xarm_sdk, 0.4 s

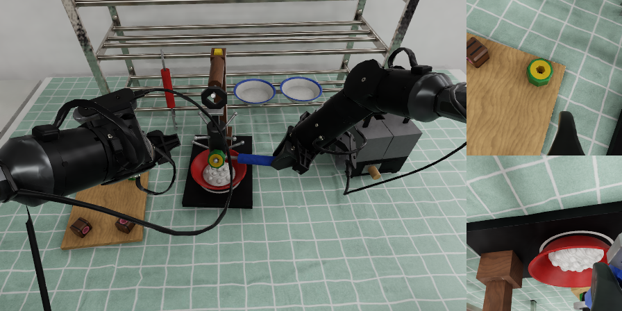R 386 -70 107, 15 52 -84, -96 27 0, 20. L 369 188 148, 65 20 -73, 36 -93 7, 47. Camera 0 29 528, 69 -2 -72, -3 -100 -1
right.set_servo_cartesian([386.3, -70.1, 107.2, -179.9, 33.0, -105.8])
right.set_gripper_position(170)
left.set_servo_cartesian([369.0, 187.6, 148.0, 174.4, -42.6, 25.2])
left.set_gripper_position(401)

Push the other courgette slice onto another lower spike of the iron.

right.set_gripper_position(0)
left.set_servo_cartesian([399.9, 210.2, 106.3, 177.3, -35.2, 32.6])
left.set_gripper_position(410)
